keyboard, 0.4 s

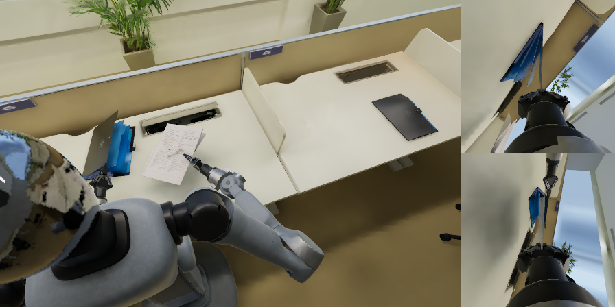R -202 894 539, -76 18 63, -26 -96 -4, 5. L -585 935 509, -14 1 99, -59 -80 -8, 1. Camera 1066, 1 85 53, 100 -1 0

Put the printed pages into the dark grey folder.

R> a35 r4 w32 q3 l2 x4 L> a11 r9 s3 i1 e1 l3 x1
